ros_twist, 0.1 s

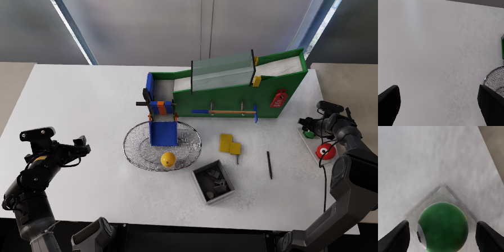R 434 -458 59, 40 -15 -90, -34 -94 1, 67. L 243 391 266, 75 17 -64, 22 -97 0, 81. Camera 3 0 875, 46 5 -89, 6 -100 -2

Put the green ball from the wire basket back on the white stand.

right_twist: {linear: {x: -0.046, y: 0.018, z: 0.115}, angular: {x: 0.00, y: 0.00, z: 0.00}}
right_gripper: {position: 0.067}
left_twist: {linear: {x: 0.000, y: 0.000, z: 0.000}, angular: {x: 0.00, y: 0.00, z: 0.00}}
left_gripper: {position: 0.081}
